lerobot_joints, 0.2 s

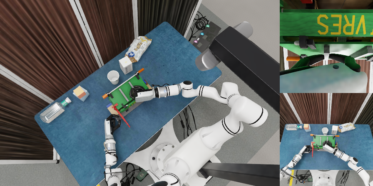R joints 25 -121 64 -66 160 37 -34, 472 -15 168, 95 -2 -31, 2 100 0, 8, tips -10 83 126, -8 117 132, -15 88 81, -33 87 76, -52 92 73. L joints -24 -111 -19 -36 -59 -61 -270, 395 142 82, -3 -100 0, 99 -3 -10, 0, tips -8 90 131, -5 113 139, 6 89 89, 23 90 84, 42 97 82. Camera 139 207 1201, 26 -21 -94, -64 -77 0
{"right_j1.pos": 24.9, "right_j2.pos": -120.6, "right_j3.pos": 63.6, "right_j4.pos": -66.0, "right_j5.pos": 160.4, "right_j6.pos": 37.1, "right_j7.pos": -33.9, "right_grip.pos": 8, "right_thumb_x.pos": -9.5, "right_thumb_y.pos": 83.4, "right_thumb_z.pos": 126.1, "right_index_x.pos": -7.8, "right_index_y.pos": 116.8, "right_index_z.pos": 131.6, "right_middle_x.pos": -15.0, "right_middle_y.pos": 88.0, "right_middle_z.pos": 80.7, "right_ring_x.pos": -32.9, "right_ring_y.pos": 87.4, "right_ring_z.pos": 75.9, "right_little_x.pos": -51.9, "right_little_y.pos": 92.2, "right_little_z.pos": 72.7, "left_j1.pos": -23.9, "left_j2.pos": -111.1, "left_j3.pos": -19.4, "left_j4.pos": -36.1, "left_j5.pos": -58.6, "left_j6.pos": -60.8, "left_j7.pos": -269.8, "left_grip.pos": 0, "left_thumb_x.pos": -7.5, "left_thumb_y.pos": 89.5, "left_thumb_z.pos": 130.7, "left_index_x.pos": -5.3, "left_index_y.pos": 112.6, "left_index_z.pos": 139.1, "left_middle_x.pos": 5.6, "left_middle_y.pos": 89.0, "left_middle_z.pos": 88.7, "left_ring_x.pos": 23.4, "left_ring_y.pos": 90.3, "left_ring_z.pos": 84.2, "left_little_x.pos": 41.9, "left_little_y.pos": 97.1, "left_little_z.pos": 81.7}

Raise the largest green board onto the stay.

{"right_j1.pos": 25.1, "right_j2.pos": -116.3, "right_j3.pos": 60.9, "right_j4.pos": -72.8, "right_j5.pos": 161.3, "right_j6.pos": 30.7, "right_j7.pos": -27.1, "right_grip.pos": 0, "right_thumb_x.pos": -9.5, "right_thumb_y.pos": 83.3, "right_thumb_z.pos": 126.1, "right_index_x.pos": -7.8, "right_index_y.pos": 116.9, "right_index_z.pos": 131.6, "right_middle_x.pos": -15.0, "right_middle_y.pos": 88.0, "right_middle_z.pos": 80.7, "right_ring_x.pos": -32.9, "right_ring_y.pos": 87.4, "right_ring_z.pos": 75.9, "right_little_x.pos": -51.9, "right_little_y.pos": 92.2, "right_little_z.pos": 72.7, "left_j1.pos": -23.9, "left_j2.pos": -111.1, "left_j3.pos": -19.4, "left_j4.pos": -36.1, "left_j5.pos": -58.6, "left_j6.pos": -60.8, "left_j7.pos": -269.8, "left_grip.pos": 0, "left_thumb_x.pos": -7.5, "left_thumb_y.pos": 89.4, "left_thumb_z.pos": 130.8, "left_index_x.pos": -5.3, "left_index_y.pos": 112.4, "left_index_z.pos": 139.0, "left_middle_x.pos": 5.6, "left_middle_y.pos": 89.0, "left_middle_z.pos": 88.8, "left_ring_x.pos": 23.4, "left_ring_y.pos": 90.3, "left_ring_z.pos": 84.2, "left_little_x.pos": 41.9, "left_little_y.pos": 97.1, "left_little_z.pos": 81.7}
